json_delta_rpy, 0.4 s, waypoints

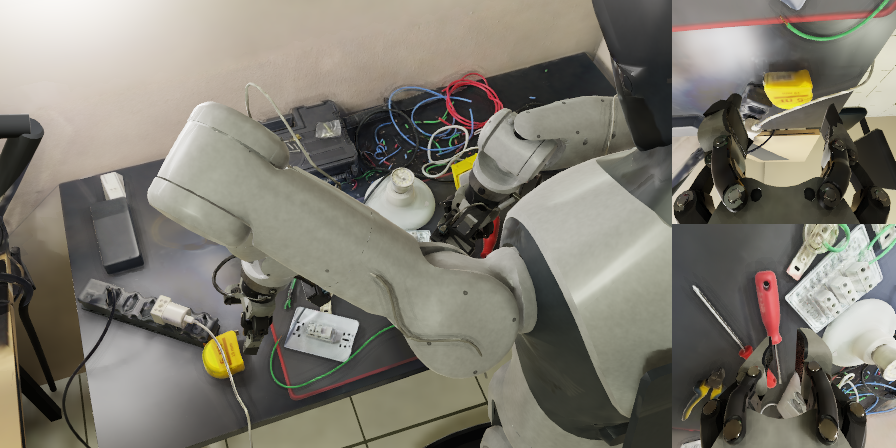R 291 55 72, 2 28 -96, 83 53 17, 24. L 233 451 83, 1 31 -95, -100 5 1, 78. Camera -300 470 1119, 54 -18 -82, -32 -95 0

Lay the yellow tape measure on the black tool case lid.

{"right": {"position": {"x": -9.2, "y": 5.2, "z": 9.5}, "rotation": {"roll": -3.3, "pitch": 4.1, "yaw": 1.9}, "grip": 0.27}, "left": {"position": {"x": -5.6, "y": 10.8, "z": -3.1}, "rotation": {"roll": 0.1, "pitch": -0.4, "yaw": 2.4}, "grip": 0.68}}
